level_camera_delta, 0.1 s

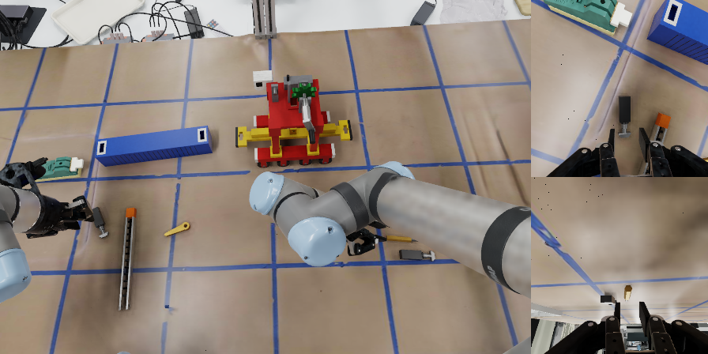R 210 751 198, 78 62 -8, 11 0 99, 27. L -456 720 226, 7 98 19, 89 -14 43, 35. Camera 797, -5 91 41, 100 6 0

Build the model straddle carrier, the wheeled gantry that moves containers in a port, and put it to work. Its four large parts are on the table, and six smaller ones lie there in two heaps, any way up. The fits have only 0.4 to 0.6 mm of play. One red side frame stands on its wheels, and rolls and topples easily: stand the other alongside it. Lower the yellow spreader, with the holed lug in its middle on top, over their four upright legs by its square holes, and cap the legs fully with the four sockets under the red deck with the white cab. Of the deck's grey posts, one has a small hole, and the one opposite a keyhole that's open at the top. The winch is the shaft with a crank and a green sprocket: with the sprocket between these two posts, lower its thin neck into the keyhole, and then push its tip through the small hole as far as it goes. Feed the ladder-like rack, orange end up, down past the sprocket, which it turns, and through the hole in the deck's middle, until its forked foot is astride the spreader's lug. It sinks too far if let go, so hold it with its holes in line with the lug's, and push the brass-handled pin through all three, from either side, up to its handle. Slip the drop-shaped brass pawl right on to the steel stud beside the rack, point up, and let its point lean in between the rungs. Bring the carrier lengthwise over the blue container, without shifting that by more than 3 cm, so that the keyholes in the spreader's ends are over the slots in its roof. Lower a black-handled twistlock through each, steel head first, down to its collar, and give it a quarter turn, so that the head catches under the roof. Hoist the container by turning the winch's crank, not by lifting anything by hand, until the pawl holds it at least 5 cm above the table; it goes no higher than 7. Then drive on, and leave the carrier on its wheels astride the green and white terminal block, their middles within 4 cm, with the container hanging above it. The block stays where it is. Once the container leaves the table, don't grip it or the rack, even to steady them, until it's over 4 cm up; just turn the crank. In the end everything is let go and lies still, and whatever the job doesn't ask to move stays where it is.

R523518498500500500499 L500500500500500500501
